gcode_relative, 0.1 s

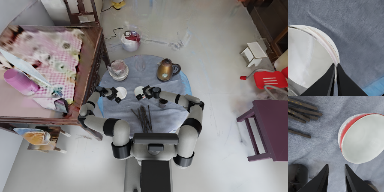R 487 24 138, 22 15 -97, 81 52 26, 24. L 491 299 102, 19 -19 -96, -68 68 -27, 4. Camera -140 48 1279, 48 0 -88, 1 -100 0

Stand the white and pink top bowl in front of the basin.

T1 G91 G1 X1.1 Y1.0 Z-1.5 A0.0 B-0.3 C0.4 S23.1
T2 G91 G1 X-0.2 Y0.8 Z-1.1 A0.0 B0.0 C0.0 S0.0
